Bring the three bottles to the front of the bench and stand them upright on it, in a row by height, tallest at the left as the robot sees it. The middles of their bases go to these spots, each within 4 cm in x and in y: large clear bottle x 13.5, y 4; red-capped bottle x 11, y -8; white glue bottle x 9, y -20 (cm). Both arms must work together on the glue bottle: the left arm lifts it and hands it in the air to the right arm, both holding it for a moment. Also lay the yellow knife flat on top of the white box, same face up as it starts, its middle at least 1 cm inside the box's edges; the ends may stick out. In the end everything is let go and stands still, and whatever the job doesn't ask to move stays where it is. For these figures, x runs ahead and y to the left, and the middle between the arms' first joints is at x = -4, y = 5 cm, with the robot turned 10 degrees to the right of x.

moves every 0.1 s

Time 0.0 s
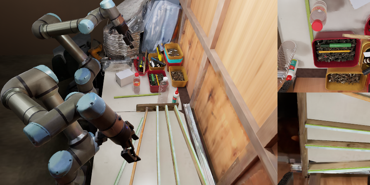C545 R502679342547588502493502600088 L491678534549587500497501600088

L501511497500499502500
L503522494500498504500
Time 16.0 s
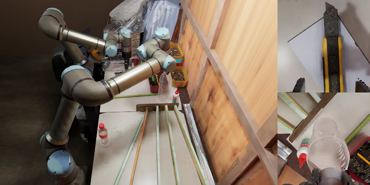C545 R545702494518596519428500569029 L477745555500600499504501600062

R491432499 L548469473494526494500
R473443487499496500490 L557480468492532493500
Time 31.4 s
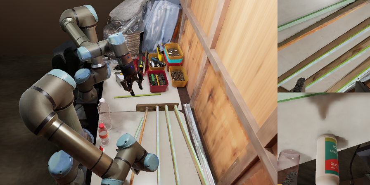C545 R464751371437567540447500415080 L499693436535588468567500574062

hold
hold
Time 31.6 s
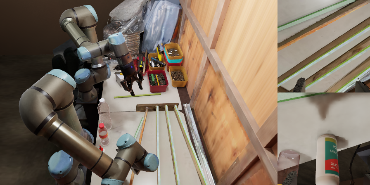C545 R464751371437567540447500415080 L499693436535588468567500574062

done
